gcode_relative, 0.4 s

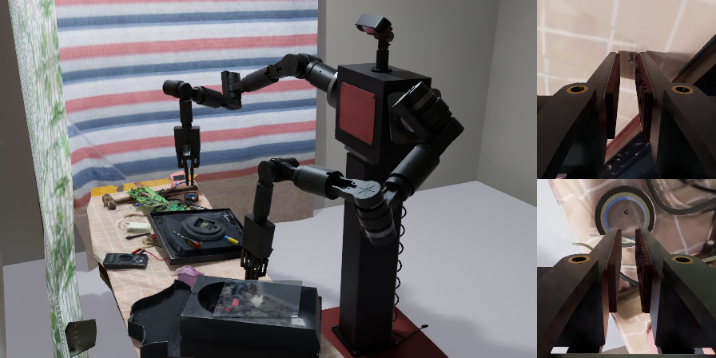R 492 -441 76, -1 1 -100, 94 -34 -1, 10. L 489 295 2, 14 -2 -99, -27 96 -6, 12. Camera 936 1676 867, -32 -88 -34, -94 34 0

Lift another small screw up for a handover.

T1 G91 G1 X0.0 Y0.0 Z0.0 A0.0 B0.0 C0.0 S12.5
T2 G91 G1 X3.0 Y-0.2 Z-5.2 A0.0 B0.0 C0.0 S14.5
